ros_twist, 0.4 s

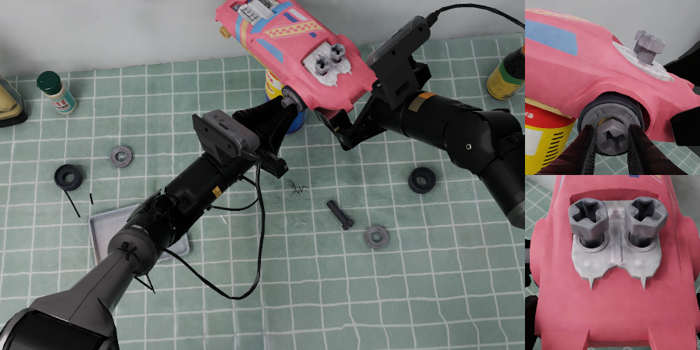R 432 -102 250, 60 46 -65, 61 -79 0, 92. L 425 -11 228, 63 -78 -1, -72 -58 38, 18. Camera 91 49 953, 32 -3 -95, -10 -100 0

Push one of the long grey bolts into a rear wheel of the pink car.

right_twist: {linear: {x: 0.000, y: 0.000, z: 0.000}, angular: {x: 0.00, y: 0.00, z: 0.00}}
right_gripper: {position: 0.082}
left_twist: {linear: {x: 0.001, y: 0.000, z: -0.001}, angular: {x: 1.30, y: -1.61, z: 0.00}}
left_gripper: {position: 0.015}
